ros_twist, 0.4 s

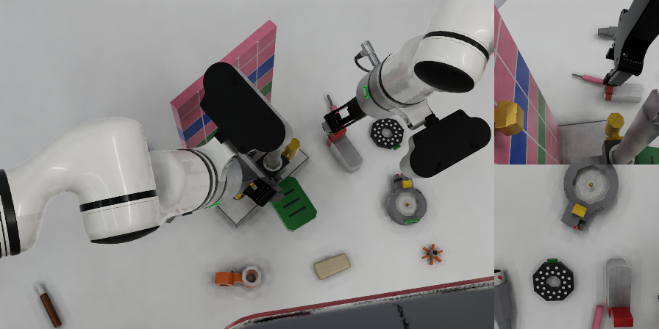R 426 -134 90, 26 9 -96, -35 94 -1, 37. L 352 -1 139, 32 -39 -86, -84 -54 -6, 40. Camera 100 55 831, 35 -6 -93, -16 -99 0

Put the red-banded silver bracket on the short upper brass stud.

right_twist: {linear: {x: 0.002, y: 0.000, z: -0.010}, angular: {x: 0.00, y: 0.05, z: 0.05}}
right_gripper: {position: 0.037}
left_twist: {linear: {x: 0.000, y: 0.000, z: 0.000}, angular: {x: 0.00, y: 0.00, z: 0.00}}
left_gripper: {position: 0.041}
